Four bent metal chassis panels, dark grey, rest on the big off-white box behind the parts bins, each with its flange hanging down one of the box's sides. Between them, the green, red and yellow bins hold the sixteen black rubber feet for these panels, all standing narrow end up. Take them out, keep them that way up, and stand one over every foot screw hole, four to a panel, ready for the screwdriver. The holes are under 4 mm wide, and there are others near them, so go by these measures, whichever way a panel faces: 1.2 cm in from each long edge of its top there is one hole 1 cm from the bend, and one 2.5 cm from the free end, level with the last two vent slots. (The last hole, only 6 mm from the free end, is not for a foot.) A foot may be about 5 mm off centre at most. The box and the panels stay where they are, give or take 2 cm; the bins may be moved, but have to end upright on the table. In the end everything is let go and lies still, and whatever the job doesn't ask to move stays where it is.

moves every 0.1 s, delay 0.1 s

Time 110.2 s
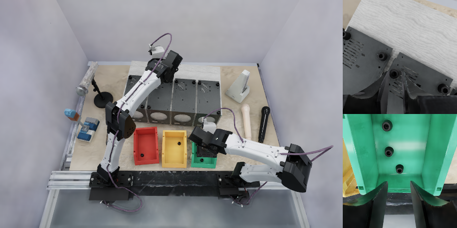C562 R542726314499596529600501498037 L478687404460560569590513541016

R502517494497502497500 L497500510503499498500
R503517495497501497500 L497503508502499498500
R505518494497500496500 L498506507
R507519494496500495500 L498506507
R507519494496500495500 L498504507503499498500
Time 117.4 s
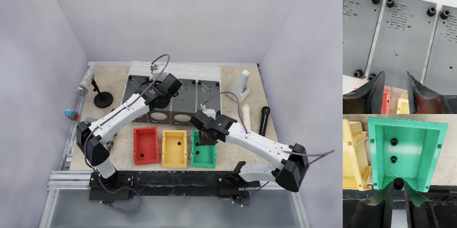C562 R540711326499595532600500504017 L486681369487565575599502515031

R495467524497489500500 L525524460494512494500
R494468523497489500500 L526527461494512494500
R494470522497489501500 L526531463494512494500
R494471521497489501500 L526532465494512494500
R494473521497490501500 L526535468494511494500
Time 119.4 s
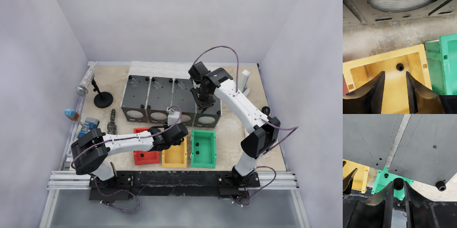C562 R537692358495597524595497532017 L508723337527574561596483478031

R494498506501498504500 L508523492496506502500
R493499506501499504500 L508523493496506502500
R493500506501499504500 L507526492496506503500
R493502506501499504500 L506527492496505504500
R493503506501499504500 L505525493496505504500
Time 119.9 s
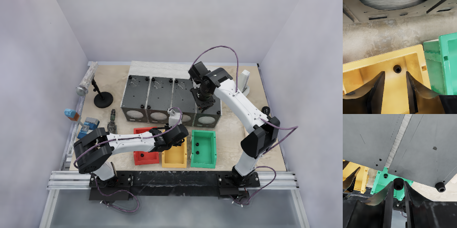C562 R537692359495597524594497533017 L509726337529574561596481477031

R494503505500499504500 L504521493496505503500
R494502504500499504500 L503519492496505503500
R494500504500499504500 L503518492496505503500
R495501503500499504500 L502517493497505504500
R495501503500499504500 L502517493497504504500
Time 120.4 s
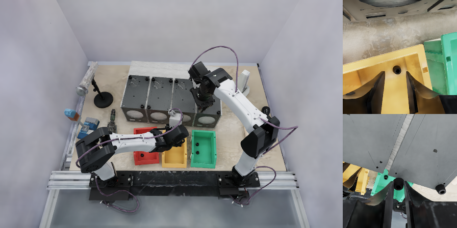C562 R536692359494597525594497533017 L510728337530574560595481476031

R495501503500499503500 L501515493497504504500
R496500502 L501511494498503503500
R497499501 L501504496
hold
hold
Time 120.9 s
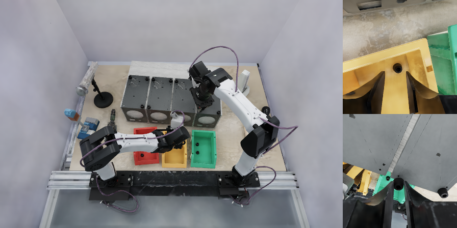C562 R535693360491597524594500534017 L510732335529577557595484473031

hold
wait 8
R500502501 L502504501
R500505502 L505508501
R500506502 L505509501
R500507501 L505510501
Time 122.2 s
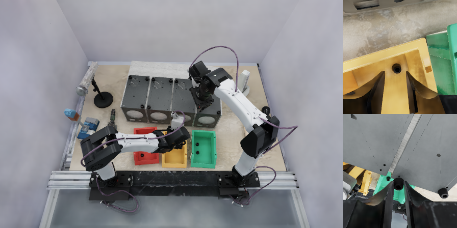C562 R535693360491596525594500534017 L511733335529577556595484473031

R501509500 L504507501
R502511499 L504507501
R503511498 L502507501
R503510497 L500508500
R503508497 L499508500
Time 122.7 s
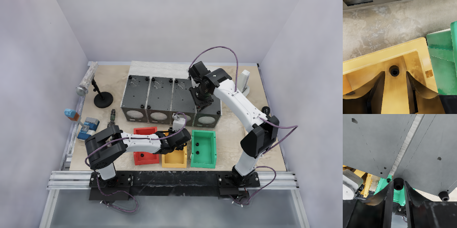C562 R534694361490596525594501534017 L512736334529577556595484472031

R503507497 L499506500
R503507497 L499504501
R503507497 L499502502
R503505497 L499501502
R502501499 L499501502
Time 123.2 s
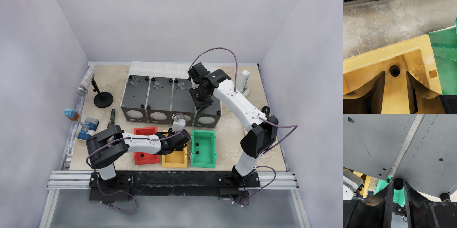C562 R535695361491597524594500534017 L512738334530577556595484472031

L499501502
R501498500 L499501502
R501498500 L498501502
R501498500 L499501501
R501498500
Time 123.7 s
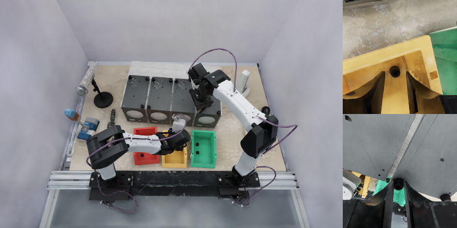C562 R535696360491597524594500534017 L512738334529577557595484472031

R501498500
R501498500
R501498500
R501498500
hold
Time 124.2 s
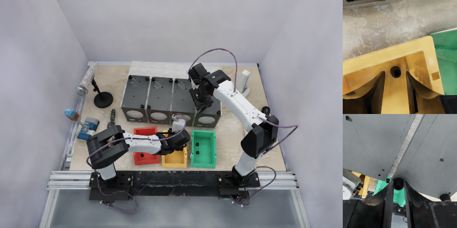C562 R535696360491597524594500535017 L512738334529577557595484473031

hold
hold
hold
R500499500500500500515 L500499500500500499480
R500499500500500500515 L500499500500500499480
R500499499500500500513 L500499500500500499485
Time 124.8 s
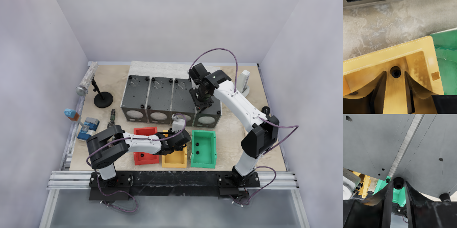C562 R535696360491597525594500534024 L512738334529577557595484473021

L499499500499500500495
R501491498 L498491499
R501482496501501501500 L497484498500500500500
R504479486504503503500 L495472496501500501506
R506478477507505506500 L493459496502499501500
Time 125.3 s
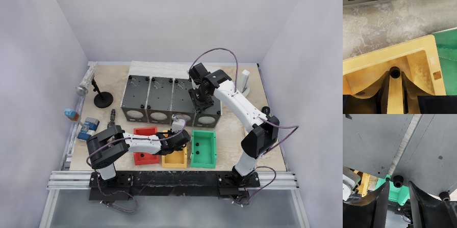C562 R535694360491597525594500534031 L511738334528577557595485473016

R508487468509507507500 L493447496503499500500
R508500467509508507500 L493440498504499500500
R501508476508507506500 L491446498504499501500
R498515483508507506500 L487449500503500503500
R496517486509508507500 L485451502501501504500
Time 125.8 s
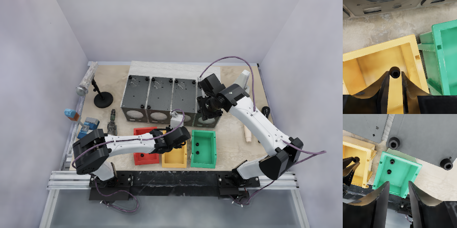C562 R541690347486593534596504529031 L510722333529575560595484473016

R497517486509508507500 L485450504501502504500
R496515485510508507500 L485448509501504503500
R496515488511508507500 L484448513500505502500
R496518488510508506500 L483451516499506503500
R497520488509508506500 L484453517498509502500
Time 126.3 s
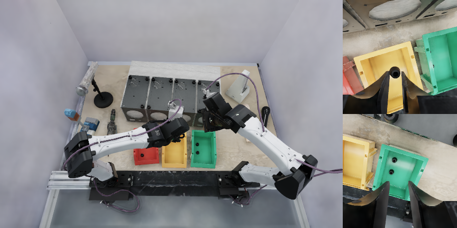C562 R543697337483588544597507524031 L507706337529574561595486473016

R496521489509509506500 L486454518498512502500
R496521491508509506500 L486458516497513502500
R496526489509509506500 L486459519498515501500
R496530488509509506500 L486462521498517501500
R495523493508508505500 L490475514498515502500
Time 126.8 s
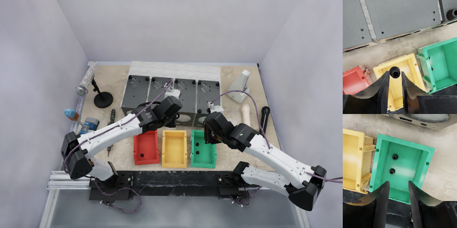C562 R544706329481583552597510520031 L503691347533574558593485467016

R493524496507508505500 L491480515497515502500
R489526498508509506500 L493485517497517502500
R488536495508508506500 L492490523496518502500
R487535495507507506500 L491492526497517501500
R487525502507508506500 L495494518498517500500
